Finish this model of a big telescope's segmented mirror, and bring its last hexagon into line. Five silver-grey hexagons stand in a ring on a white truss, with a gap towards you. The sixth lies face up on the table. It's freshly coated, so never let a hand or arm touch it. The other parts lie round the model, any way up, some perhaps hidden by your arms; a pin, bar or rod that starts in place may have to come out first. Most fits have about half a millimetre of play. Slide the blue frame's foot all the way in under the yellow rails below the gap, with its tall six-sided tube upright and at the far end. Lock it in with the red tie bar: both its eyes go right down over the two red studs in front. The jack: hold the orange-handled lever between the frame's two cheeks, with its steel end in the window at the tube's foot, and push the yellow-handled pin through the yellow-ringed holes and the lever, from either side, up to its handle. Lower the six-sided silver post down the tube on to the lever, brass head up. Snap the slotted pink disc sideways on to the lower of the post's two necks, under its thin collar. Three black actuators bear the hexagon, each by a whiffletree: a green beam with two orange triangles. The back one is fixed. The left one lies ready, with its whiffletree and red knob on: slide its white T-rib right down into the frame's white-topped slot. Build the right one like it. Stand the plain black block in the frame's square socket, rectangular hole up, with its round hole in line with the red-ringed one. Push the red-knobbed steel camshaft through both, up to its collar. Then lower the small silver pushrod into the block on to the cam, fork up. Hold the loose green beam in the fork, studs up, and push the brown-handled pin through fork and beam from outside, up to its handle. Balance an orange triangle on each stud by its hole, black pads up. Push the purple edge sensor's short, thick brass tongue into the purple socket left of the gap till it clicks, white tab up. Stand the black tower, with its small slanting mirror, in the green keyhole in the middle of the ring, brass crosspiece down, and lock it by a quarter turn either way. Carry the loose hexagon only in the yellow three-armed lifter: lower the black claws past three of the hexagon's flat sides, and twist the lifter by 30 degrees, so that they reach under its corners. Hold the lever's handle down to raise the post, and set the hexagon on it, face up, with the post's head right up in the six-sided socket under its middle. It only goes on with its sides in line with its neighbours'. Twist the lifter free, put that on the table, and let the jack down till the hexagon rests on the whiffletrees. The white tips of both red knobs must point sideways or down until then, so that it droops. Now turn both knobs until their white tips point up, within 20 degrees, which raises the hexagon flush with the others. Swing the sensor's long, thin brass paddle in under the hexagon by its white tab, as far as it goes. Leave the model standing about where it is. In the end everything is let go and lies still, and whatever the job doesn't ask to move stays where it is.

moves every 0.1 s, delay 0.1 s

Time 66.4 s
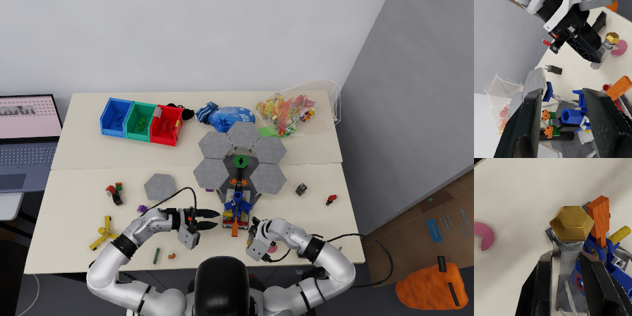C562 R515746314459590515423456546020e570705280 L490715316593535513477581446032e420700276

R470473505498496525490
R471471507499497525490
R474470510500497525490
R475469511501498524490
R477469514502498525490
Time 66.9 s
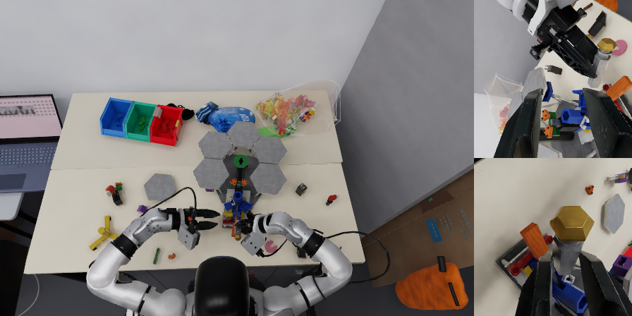C562 R503736316430571510439434545020e569708283 L490715316593535513477581446032e420700276

R480470514502498523490e494516511
R486477511501499517490e495513509
R489478510502499515490
R490479510502499513490
R489480509502498514490
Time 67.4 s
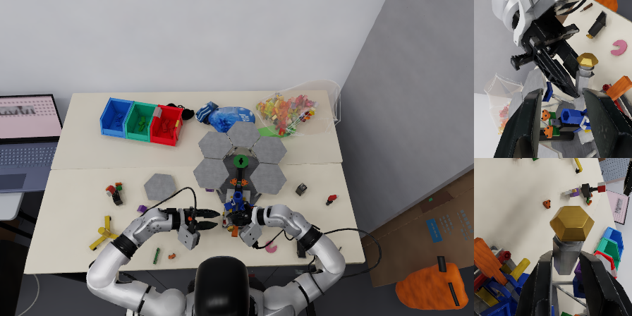C562 R496729321415551509457421543020e567713286 L490715316593535513477581446032e420700276

R492483508501499512490
R494485504501499509490
R495487504501499507490
R494488504501499508490
R493487505501499509490
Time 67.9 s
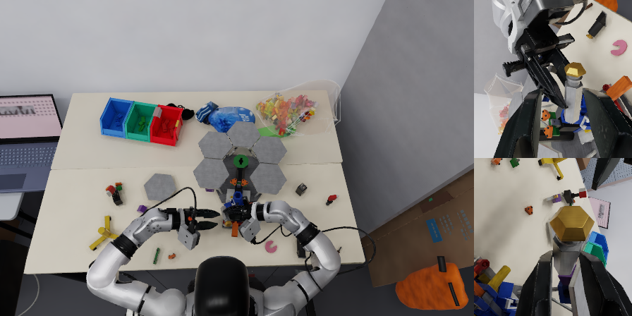C562 R494726324410542509466417543020e565716289 L490715316593535513477581446032e420700276

R493487506502499509490
R494488506502499507490
R496490504502499505490
R497490501502499504490
R497490499502499503490
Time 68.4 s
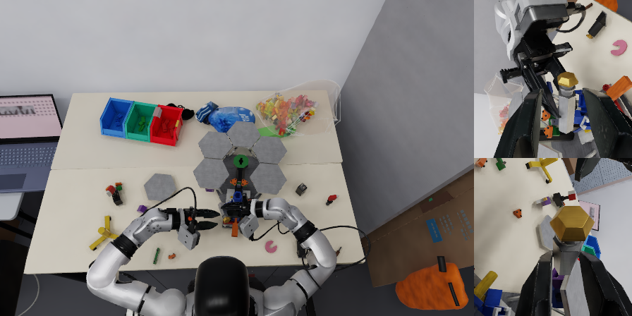C562 R492725326407535509471414543020e563718290 L490715316593535513477581446032e420700276

R497490499501499503490
R497491499501499503490
R497491499501499503490
R498492499
R499494499
R499497499
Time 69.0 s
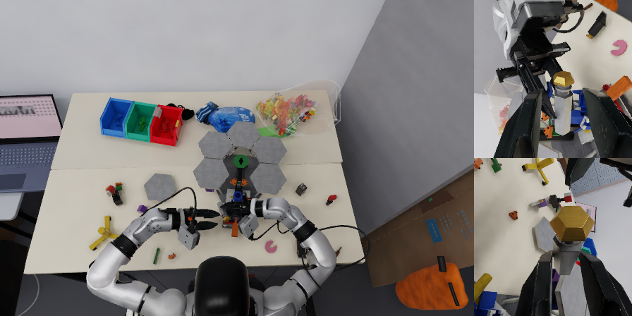C562 R492723326406533508473413542020e563717291 L490715316593535513477581446032e420700276

hold
hold
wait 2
L506502501
L510504502
L512505503499500500500
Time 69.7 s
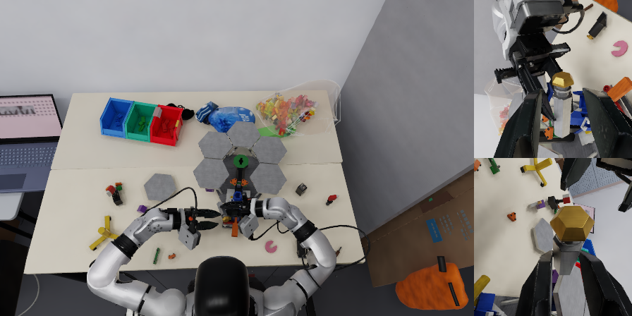C562 R492722326406533508474413542020e563717291 L491715316593535512477581446032e420700277

L509505503
L508504502
L506503502
L507503502
L507503502
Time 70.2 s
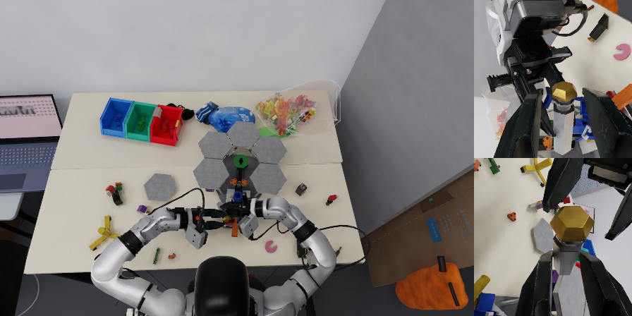C562 R492722326406533508474413542020e563717291 L495717317593535512477580445032e422701280

L507503501
L504502501
hold
L500500501500500500467
L500500501500500500467
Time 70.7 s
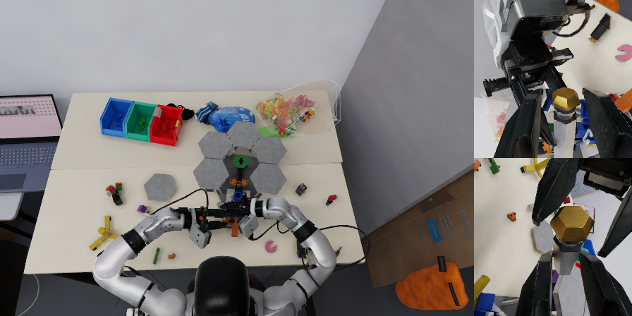C562 R492722326406533508474413542020e563717291 L497718317593535512477580445026e422701281

L500499501500500500481
L500500501500500500481
L500500501500500500481
hold
hold
hold
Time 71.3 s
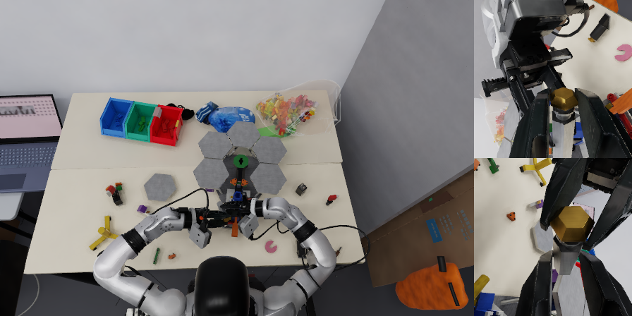C562 R492722326406533509474413542020e563717291 L497718317593535512476580445020e422701281

hold
R500500500500500499514
R500500500500500500512
R500501500500500500510
R501502501
R501502502
R501502502
R501501502
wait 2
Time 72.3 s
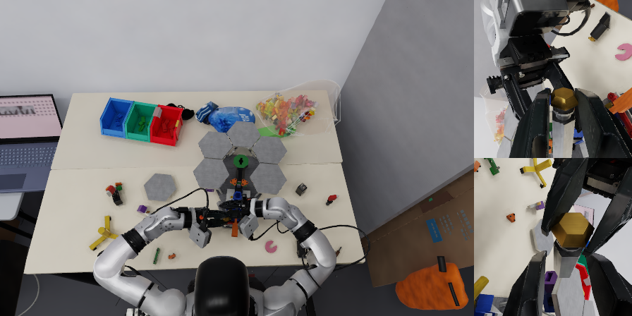C562 R491722326406532508474413542031e563717291 L497718318593535512476580445020e422701282

hold
R505499499
R509497499
R513495498
R513493498
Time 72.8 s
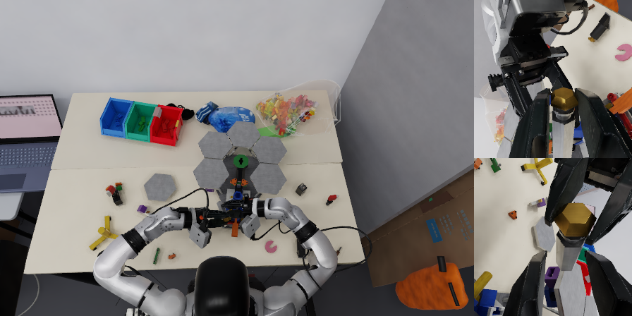C562 R493722326406533509474413542031e564717290 L497718317593535512476580445020e422701282

R513493497
R513492497
R510495497496500507512
R505497497491500514512
R502499498488501518507
